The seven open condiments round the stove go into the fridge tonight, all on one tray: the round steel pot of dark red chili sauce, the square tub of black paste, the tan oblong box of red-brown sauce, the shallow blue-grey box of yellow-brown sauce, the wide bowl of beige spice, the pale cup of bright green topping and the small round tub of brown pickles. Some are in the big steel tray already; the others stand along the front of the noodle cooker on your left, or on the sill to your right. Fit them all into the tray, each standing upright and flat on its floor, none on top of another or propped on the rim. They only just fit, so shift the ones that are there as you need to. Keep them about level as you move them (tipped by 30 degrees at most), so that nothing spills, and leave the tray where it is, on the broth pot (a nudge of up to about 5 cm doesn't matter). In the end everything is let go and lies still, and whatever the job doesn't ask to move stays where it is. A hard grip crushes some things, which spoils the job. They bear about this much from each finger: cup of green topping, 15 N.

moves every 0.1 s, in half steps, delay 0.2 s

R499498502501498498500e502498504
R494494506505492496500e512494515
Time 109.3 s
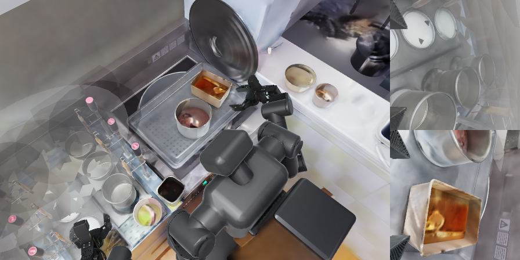C561 R543799467424558531537499593108e603790369 L390796316467557575593505537108e486783243

R486488510511484491500e525488531
R479484513514476486500e537478546
R476482515516468479500e544468560
R473482516518464476500e548458573
R469480513521460473500e550448579
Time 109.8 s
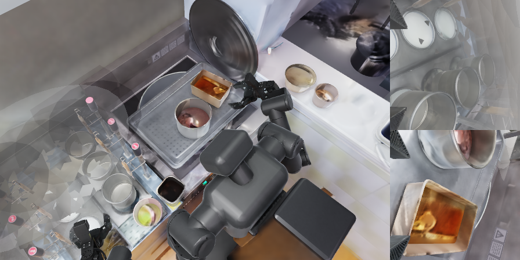C561 R539795469426562524521487597108e609785378 L390796316467557575593505537108e486783243

R473484511521456468500e552434585
R478490507521452466500e549422588
R485496504519452465500e543412587
R492498504518452462500e534402585
R501500503517454461500e525394582
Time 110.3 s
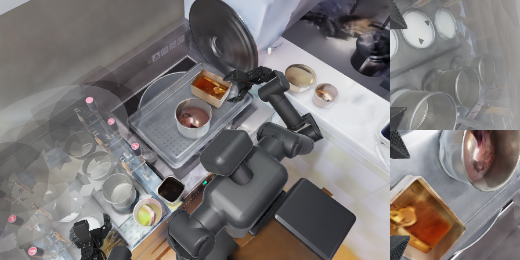C561 R532791472438578509475469592108e620768398 L390796316467557575593505537108e486783243

R509502504515456460500e515390575
R517502507513460458500e506390567
R523498508511464462500e497392558
R525496509509468465500e491398549
R528496512508472467500e485408540
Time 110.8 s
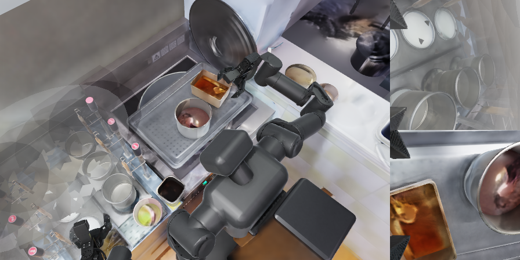C561 R534790473466594502433474570108e624743415 L390796316467557575593505537108e486783243

R527494511506476470500e482420531
R522492510504482476500e483436522
R518490509504488483500e488452514
R510492507504494491500e493470507
R505498503e498488503
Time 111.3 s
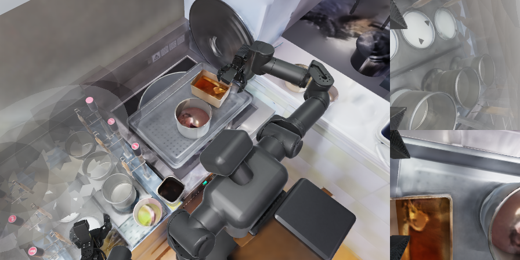C561 R540788475488599502417488554108e621725423 L390796316467557575593505537108e486783243

hold
hold
hold
hold
R497506501500500500460
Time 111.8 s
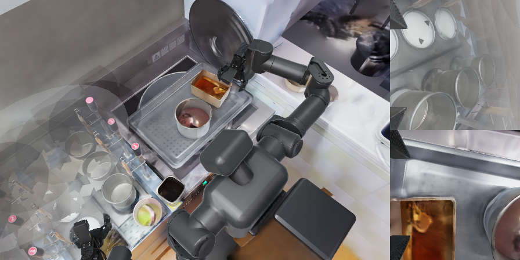C561 R541788476489599503416490554108e620721424 L390796316467557575593505537108e486783243

R496512502500500500460
R499518502498500499460
R499520502498500499460
R499520502499500497460
R498520499499500497464
